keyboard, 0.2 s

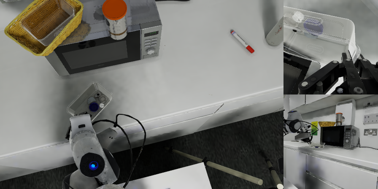R -260 1001 239, -36 74 56, -62 26 -74, 10. Camera 1050, 0 95 32, 100 0 0

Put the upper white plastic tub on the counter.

> d1 x10
